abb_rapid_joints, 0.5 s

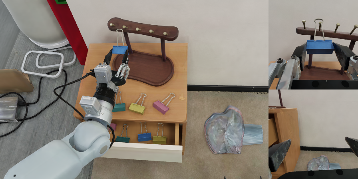R joints -88 87 32 116 0 -1 -1, 494 -234 398, 100 -1 -3, -1 -100 6, 101. L joints -30 -53 82 -79 -101 -24 -29, 826 139 613, 98 -18 1, -18 -98 12, 50. Camera 301 -27 1285, 49 14 -86, 5 -99 -13
T_ROB_R: MoveAbsJ [-88.2,86.5,31.8,116.3,-0.2,-0.7,-0.7], vmax, fine, tool0;
T_ROB_R: g_MoveTo 101.4;
T_ROB_L: MoveAbsJ [-30.5,-52.9,82.1,-78.7,-100.9,-23.5,-28.7], vmax, fine, tool0;
T_ROB_L: g_MoveTo 49.8;

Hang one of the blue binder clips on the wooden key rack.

T_ROB_L: MoveAbsJ [-29.8,-57.4,79.9,-68.1,-101.8,-22.4,-21.2], vmax, fine, tool0;
T_ROB_L: g_MoveTo 35.8;
